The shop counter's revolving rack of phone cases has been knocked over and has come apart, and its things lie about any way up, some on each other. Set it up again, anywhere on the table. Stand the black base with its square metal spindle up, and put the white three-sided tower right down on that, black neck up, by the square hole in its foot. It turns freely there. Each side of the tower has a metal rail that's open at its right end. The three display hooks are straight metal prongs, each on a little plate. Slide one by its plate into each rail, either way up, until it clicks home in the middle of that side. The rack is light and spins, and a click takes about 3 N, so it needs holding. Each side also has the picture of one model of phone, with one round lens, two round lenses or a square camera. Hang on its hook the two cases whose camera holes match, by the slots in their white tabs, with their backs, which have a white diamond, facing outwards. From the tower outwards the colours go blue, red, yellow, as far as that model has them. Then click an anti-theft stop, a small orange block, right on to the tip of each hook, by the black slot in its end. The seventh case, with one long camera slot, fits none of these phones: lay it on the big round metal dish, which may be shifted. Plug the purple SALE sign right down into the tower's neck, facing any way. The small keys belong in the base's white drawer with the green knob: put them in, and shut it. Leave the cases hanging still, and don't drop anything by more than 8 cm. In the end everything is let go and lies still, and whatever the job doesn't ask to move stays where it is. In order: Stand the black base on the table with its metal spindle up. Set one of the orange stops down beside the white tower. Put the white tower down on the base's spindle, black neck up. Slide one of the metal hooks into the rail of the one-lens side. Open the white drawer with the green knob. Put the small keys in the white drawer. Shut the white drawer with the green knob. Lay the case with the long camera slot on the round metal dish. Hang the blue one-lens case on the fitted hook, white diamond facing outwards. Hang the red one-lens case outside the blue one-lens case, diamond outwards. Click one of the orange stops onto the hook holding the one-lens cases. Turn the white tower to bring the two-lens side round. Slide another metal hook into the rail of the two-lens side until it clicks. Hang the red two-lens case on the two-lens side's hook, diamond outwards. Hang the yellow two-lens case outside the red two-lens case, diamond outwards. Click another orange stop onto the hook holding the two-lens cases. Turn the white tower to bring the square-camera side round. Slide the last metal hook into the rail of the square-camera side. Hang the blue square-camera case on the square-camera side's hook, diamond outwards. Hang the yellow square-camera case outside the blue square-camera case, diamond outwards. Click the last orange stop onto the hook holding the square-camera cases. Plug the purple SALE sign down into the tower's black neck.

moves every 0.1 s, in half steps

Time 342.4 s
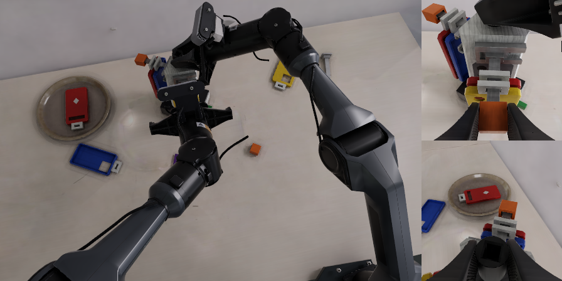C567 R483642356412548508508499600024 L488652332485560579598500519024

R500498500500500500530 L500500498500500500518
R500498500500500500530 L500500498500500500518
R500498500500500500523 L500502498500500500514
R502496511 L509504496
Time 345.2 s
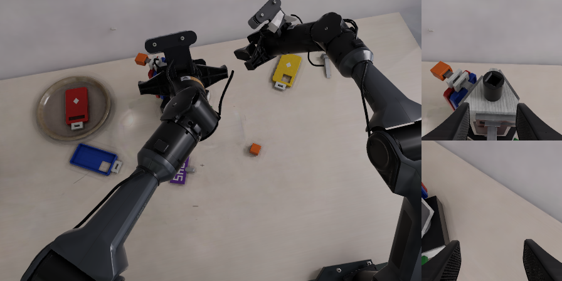C567 R523655373437567541559506581052 L485635345485558580598499520040

R568518535502532492500 L490502516
R572520535502534492500 L496504507
R578522537502536492500 L494504507
R583522536504536493500 L494504507
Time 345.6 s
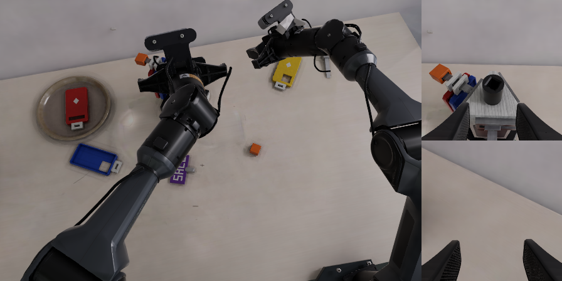C567 R533661377448570549571504570052 L485635346485558580598499519040

R581520533504536491500 L495502505
R585518532506536491500 L495502505
R588518530508536491500 L495500503
R588516528508536493500
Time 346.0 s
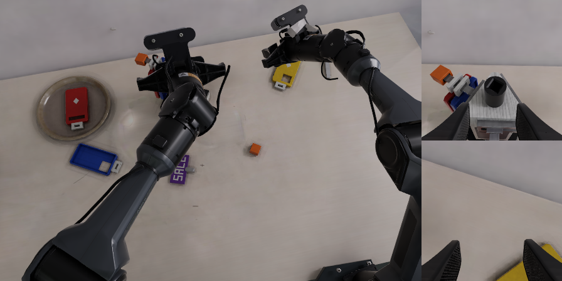C567 R546668382463572559584499554052 L484635347484558580598500519040

R591516525509536494500
R591516523511536494500
R592514521514534493500
R594514518515534495500
